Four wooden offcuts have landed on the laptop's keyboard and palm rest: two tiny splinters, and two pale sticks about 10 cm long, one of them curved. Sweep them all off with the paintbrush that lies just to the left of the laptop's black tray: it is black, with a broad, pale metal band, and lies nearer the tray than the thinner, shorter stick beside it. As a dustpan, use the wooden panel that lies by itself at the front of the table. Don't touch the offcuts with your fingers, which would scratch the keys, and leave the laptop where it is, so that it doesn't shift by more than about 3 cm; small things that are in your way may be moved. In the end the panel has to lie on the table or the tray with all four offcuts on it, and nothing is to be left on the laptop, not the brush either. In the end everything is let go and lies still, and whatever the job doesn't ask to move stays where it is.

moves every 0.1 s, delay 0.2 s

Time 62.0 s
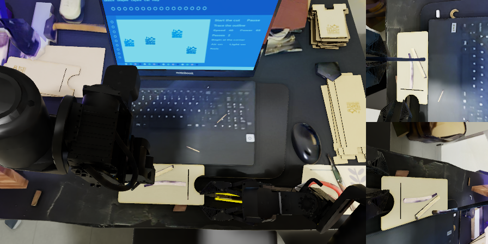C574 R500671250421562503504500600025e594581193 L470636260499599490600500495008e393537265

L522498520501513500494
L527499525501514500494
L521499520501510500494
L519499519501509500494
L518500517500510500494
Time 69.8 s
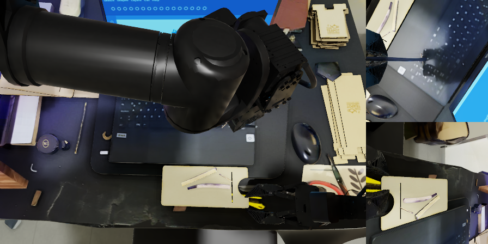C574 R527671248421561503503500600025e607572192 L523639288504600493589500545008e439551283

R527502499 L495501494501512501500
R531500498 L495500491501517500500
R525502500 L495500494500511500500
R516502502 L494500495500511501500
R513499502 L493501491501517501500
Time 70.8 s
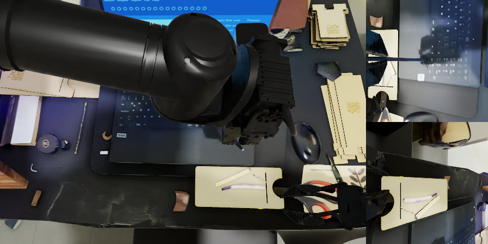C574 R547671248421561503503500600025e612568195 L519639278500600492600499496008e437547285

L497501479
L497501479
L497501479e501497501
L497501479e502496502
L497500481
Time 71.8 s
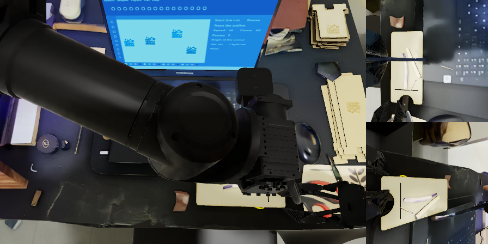C574 R548671248421561503504500600025e612568195 L518639259500600492600500495008e438549284

L494481501
L490481513
L487487516
L488492513
L491494511e491484504
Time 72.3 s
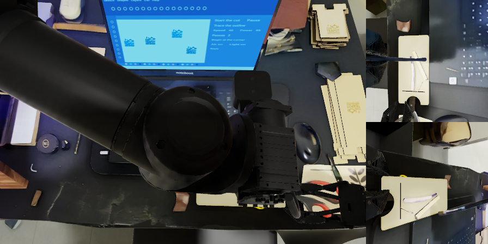C574 R548671248421561503504500600025e612568195 L515634258500600492600500495008e436545285

L492495509e493484504
L490497511
L491498507
L493498505
L494498504
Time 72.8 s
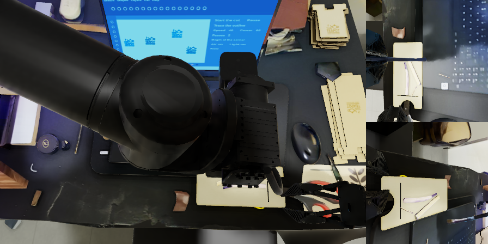C574 R548671248421561503504500600025e612568195 L511631263500600492600500495008e431540286

L494498505
L494498505
L496498504
L498499502
hold
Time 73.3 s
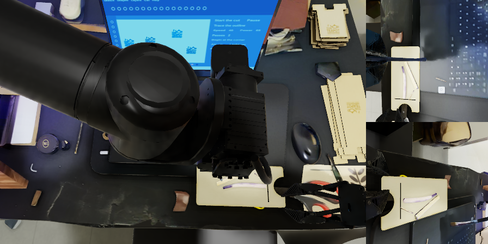C574 R548671248421561503504500600025e612568195 L508631265499600492600500495008e429538286

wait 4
L506502506500508500500
L512504512500516500500
L514505518500518500500
L514505518500518500500
L514506519500517501500
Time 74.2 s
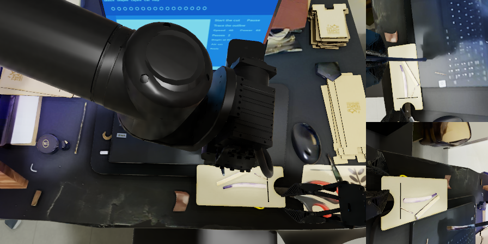C574 R548671248421561503504500600025e612568195 L511631268499600491598499479008e433536288

L514507519500517501500e525503502
L514507520500518501500e525507500
L515506518500517500500
L513507514500512500500
L508508512500507500500
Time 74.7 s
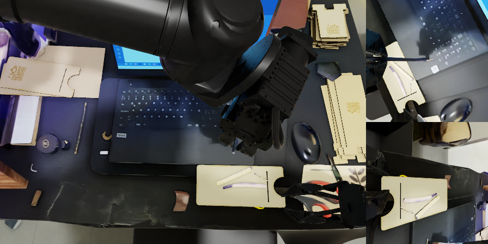C574 R548671248421561503504500600025e612568195 L518634276495599491585500448008e445535289

L503509507501503501500e506514496
L499510503e500517495
L499508496499498499500
L495505499499497500500
L492502498500495500500
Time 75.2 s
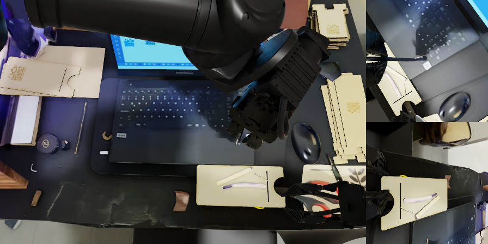C574 R548671248421561503504500600025e612568195 L521638280494600492580500440008e450539288

L490501495500493500500
L489501493500493500500
L490500492500493500500e482508496
L491500490499493500500e483508496
L492501488499493500500
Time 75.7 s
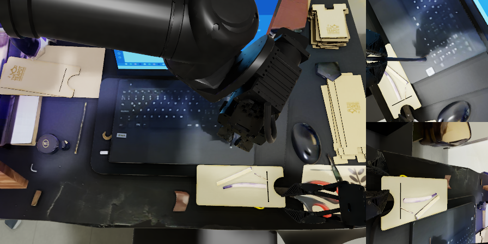C574 R548671248421561503504500600025e612568195 L516638278495600492586500449008e444541288

L493501488500494500500
L495500489500495500500
L496500491500496500500
L498501495
L499501495500498500500e500494502
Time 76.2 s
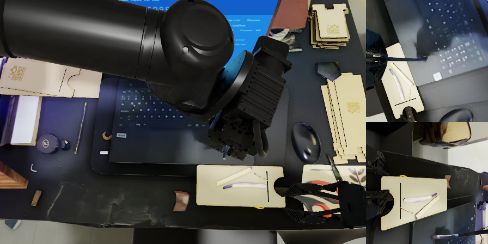C574 R548671248421561503504500600025e612568195 L513638274496600491591500459008e437543286

L498501495e500493503
L497500494500498501500
L497500493500496500500
L497501495
L498501497
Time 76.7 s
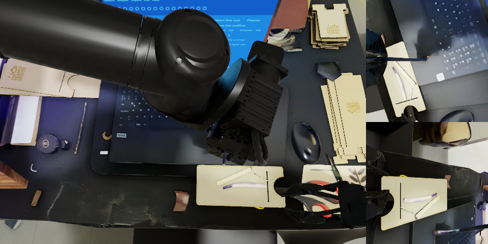C574 R548671248421561503504500600025e612568195 L512638271497600491593499463008e436542286

Le503496502
Le503496502
hold
hold
hold
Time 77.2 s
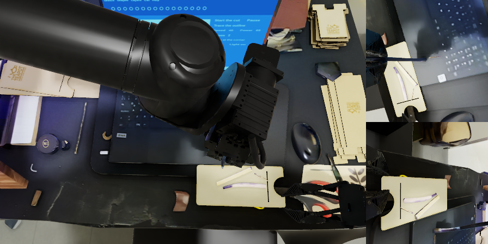C574 R548671248421561503504500600025e612568195 L512638270497600491593499464008e435542286

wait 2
L501496501
L502491502499498501500
L503492509
L504496515501498499500
L505498525501497499500
L507499532500497500500
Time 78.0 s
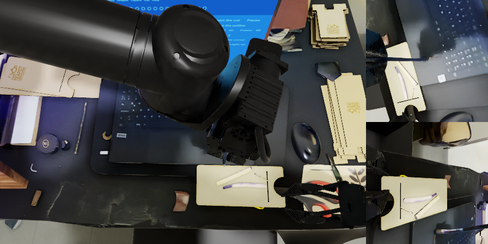C574 R548671248421561503504500600025e612568195 L512636271496599490594500466008e436540287

L507499531501497500500
L506499523
L503503512500498500500
L502506507
L501507501
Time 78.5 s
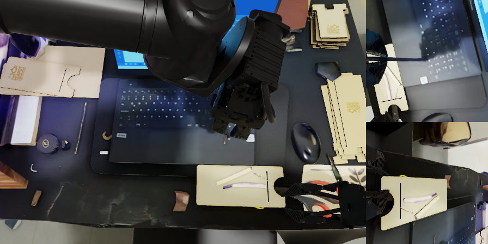C574 R548671248421561503504500600025e612568195 L515636283497599490595500470008e438539288

L499507498
L497504493e496509497
L496502490500501500500e494508496
L497501487
L496500487
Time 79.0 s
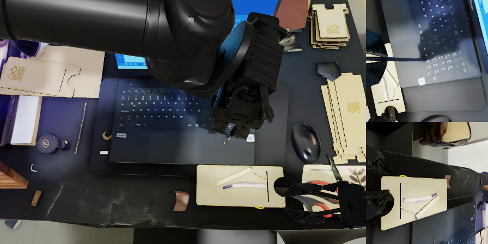C574 R548671248421561503504500600025e612568195 L514639282497599490596500470008e439541287

L495500487500501500500
L494501486
L494501488500501501500
L495501490
L496501492500501500500
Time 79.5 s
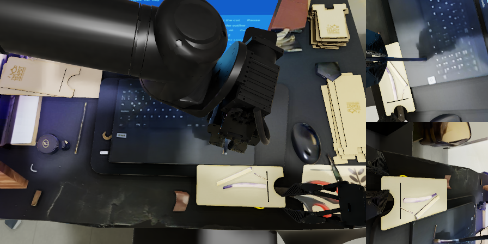C574 R548671248421561503504500600025e612568195 L513638276497599490595499469008e436542286

L497501495
L497501496
L497501496e499495502
L496501494e499494502
L496500495501501500500
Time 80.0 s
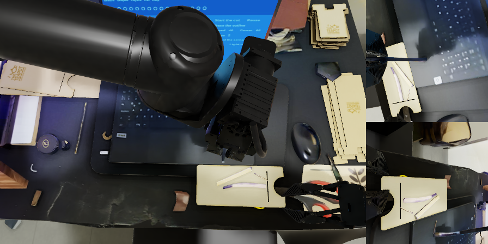C574 R548671248421561503504500600025e612568195 L512639272497599490595499468008e434543286

L497500496
L498501499
hold
hold
hold
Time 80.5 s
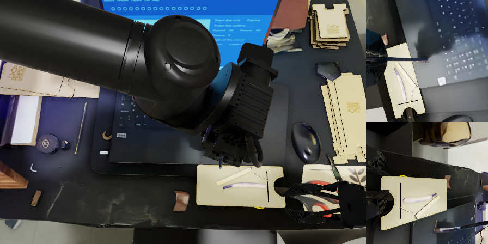C574 R548671248421561503504500600025e612568195 L510639270497599490595499467008e434541286

L500496503499500501500
L501491504
L506492509499501500500
L510496511500503500500
L511499511
L510500509500502500500
L506503505
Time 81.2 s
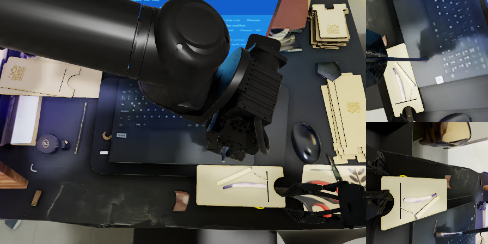C574 R548671248421561503504500600025e612568195 L512637273496599489594500465008e436540287

L503505502
L500504497
L497503494
L496502491
L495501489
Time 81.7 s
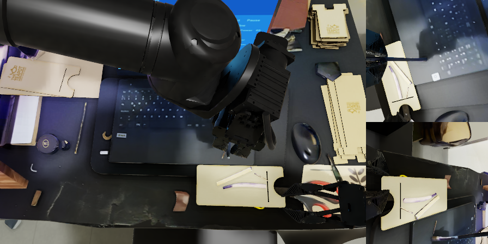C574 R548671248421561503504500600025e612568195 L514638274496599489593500464008e439540287

L495500489
L496500491
L496501493
L496501494
L496501494
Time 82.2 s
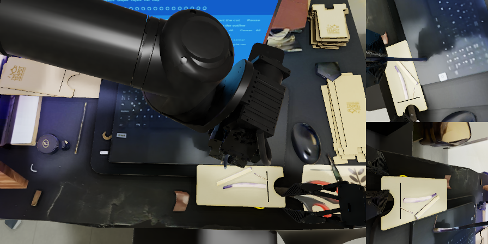C574 R548671248421561503504500600025e612568195 L513638269496599489593500464008e437541287

L496500493
L497500494
L498500497
hold
hold
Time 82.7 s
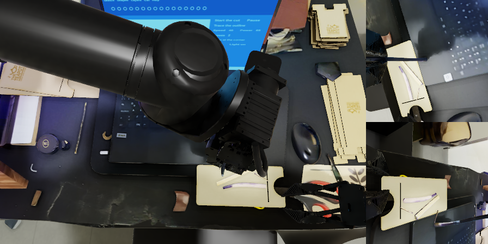C574 R548671248421561503504500600025e612568195 L511638267496599489593500464008e436542286

hold
L501501495500497500500
L503501488500494500500
L503500484500494500500
L503500483499494499500
L504501484499494499500
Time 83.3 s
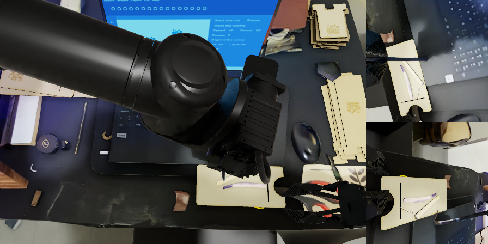C574 R548671248421561503504500600025e612568195 L512639264496599489595500469008e435544286

L504502485500494500500e504502500
L504501484500495500500e506500501
L502500484500497500500
L502492493499497500500
L501486499499497500500
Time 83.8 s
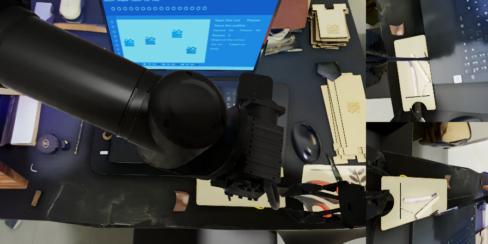C574 R548671248421561503504500600025e612568195 L513639257498599489598500480008e436546285

L500486509500497499500
L498490511500497500500
L498494509e498489504
L498496508e498489504
L497498509501499500500
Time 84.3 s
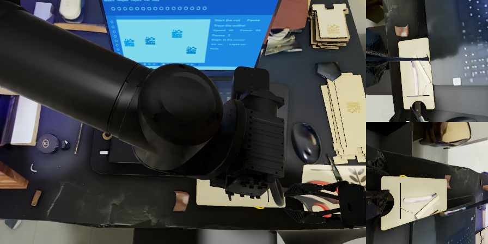C574 R548671248421561503504500600025e612568195 L513635258498599487599500485008e434544285

L497498508
L497499507
L497499507
L497498508500499500500
L498498508
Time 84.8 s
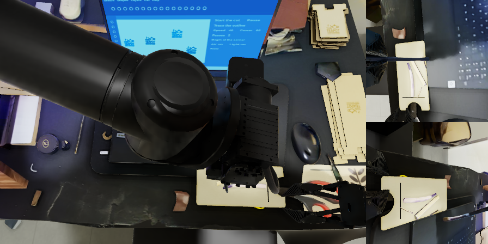C574 R548671248421561503504500600025e612568195 L511634261498599488599500486008e432541286

L500498505
L501499502
hold
hold
hold
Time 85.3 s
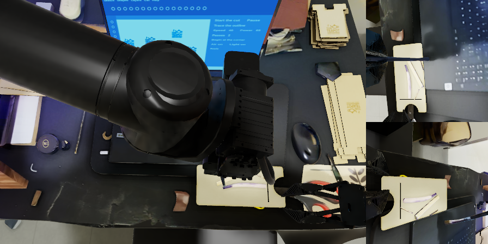C574 R548671248421561503504500600025e612568195 L510634263498599488599500487008e430540286

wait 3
R499500497 L485499502505499499500
R498500494501500501500 L470499504509499498500
R499501495 L475501499506500500500
R499502495 L475502499506500500500
R495500494 L468502502510500499500
R495500495 L473502498506500500500e482490495
R492500494 L474504496506500500500e485492495
